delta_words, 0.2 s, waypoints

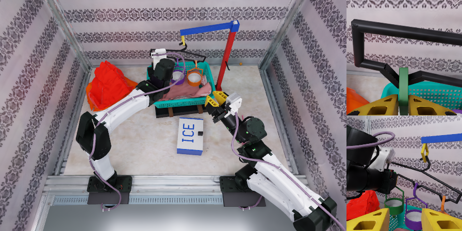R 132 575 410, -56 -24 79, 82 -1 58, 26. L -75 625 628, -14 25 96, 99 2 14, 7. Camera 945, -1 87 50, 100 2 0

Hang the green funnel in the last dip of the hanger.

R down 1 tipaway 0 open 1 L right 1 down 8 near 5 tipaway 1 tipright 1 close 7
